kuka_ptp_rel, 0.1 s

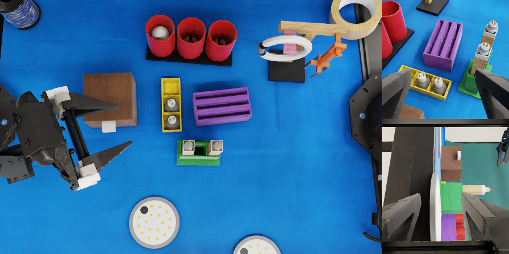R joints 75 64 -16 -79 101 48, -370 -155 9, 52 85 1, -2 0 100, 38. L joints -34 -20 52 85 49 -113, -46 116 213, 34 -85 -40, -93 -37 0, 59. Camera -145 21 757, 17 -4 -98, -1 -100 4

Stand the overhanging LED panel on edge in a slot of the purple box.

R: PTP_REL {A1 -0.14, A2 -0.35, A3 0.85, A4 -0.03, A5 -0.20, A6 0.48}
R: GRIP(36.7)
L: GRIP(59.9)
